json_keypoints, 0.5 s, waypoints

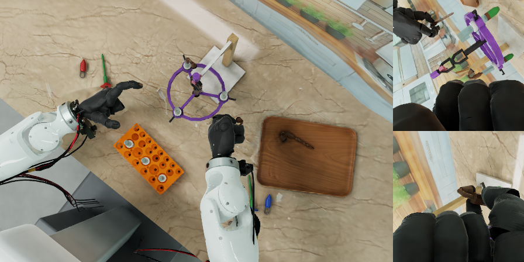R 515 -123 198, 46 -14 -88, -66 -71 -24, 10, tips -22 -122 185, -6 -144 192, -24 -119 109, -11 -114 98, 0 -120 88. L 385 107 205, 18 -98 0, 98 18 -10, 91, tips -92 97 192, -78 211 189, -32 128 106, -16 126 95, -5 130 83. Camera 352 -123 1292, 9 6 -99, 61 -79 0
{"right": {"points": [460.1, -106.6, 303.2, 525.2, -112.4, 201.5, 505.3, -133.7, 194.3], "thumb": [-21.7, -122.5, 184.6], "index": [-6.1, -143.6, 192.3], "middle": [-24.1, -119.1, 108.5], "ring": [-11.2, -113.6, 98.4], "little": [0.0, -120.3, 88.3]}, "left": {"points": [363.3, 225.5, 204.5, 439.0, 117.2, 199.3, 330.3, 97.5, 209.8], "thumb": [-91.6, 97.3, 191.5], "index": [-77.9, 210.8, 189.0], "middle": [-32.1, 128.1, 105.6], "ring": [-15.8, 126.1, 95.0], "little": [-5.3, 130.3, 83.1]}}

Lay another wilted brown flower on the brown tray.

{"right": {"points": [536.6, -263.4, 250.8, 565.3, -249.8, 134.7, 546.7, -256.2, 131.1], "thumb": [-21.8, -122.6, 184.6]}}
